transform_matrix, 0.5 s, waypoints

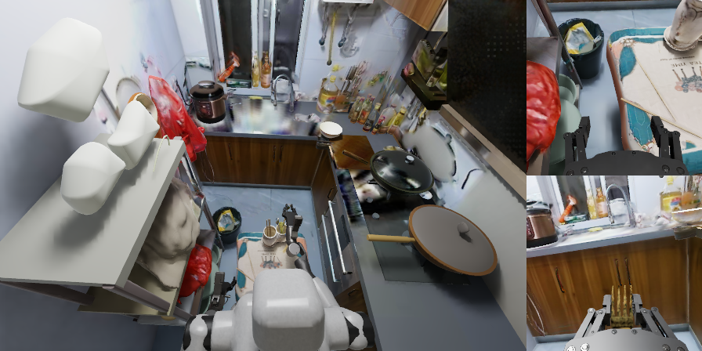R 609 -137 339, 99 -3 13, -1 -99 -13, 25. L 256 218 185, 80 -12 -58, -13 -99 2, 72. Camera -45 64 1351, 66 -4 -75, -2 -100 3
right matrix: -0.133 -0.008 0.991 0.609 -0.132 -0.991 -0.026 -0.137 0.982 -0.134 0.131 0.339; gripper: 0.025
left matrix: 0.581 -0.126 0.804 0.256 -0.056 -0.992 -0.115 0.218 0.812 0.022 -0.583 0.185; gripper: 0.072

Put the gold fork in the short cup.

right matrix: -0.133 -0.007 0.991 0.604 -0.132 -0.991 -0.025 -0.134 0.982 -0.134 0.130 0.275; gripper: 0.000
